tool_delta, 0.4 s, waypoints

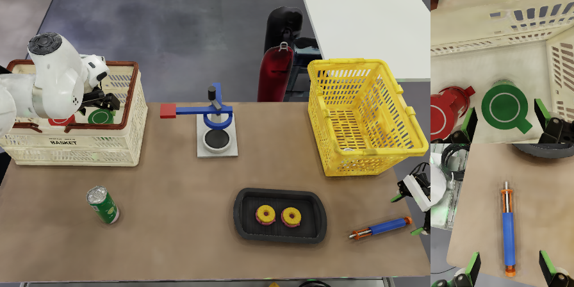R 508 792 315, -34 94 -8, -26 -1 97, 88. L -346 762 636, 1 97 26, 100 -1 0, 88. Camera 864, 1 82 57, 100 -2 0

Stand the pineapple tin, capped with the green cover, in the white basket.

R500500500 L520500420501499500500
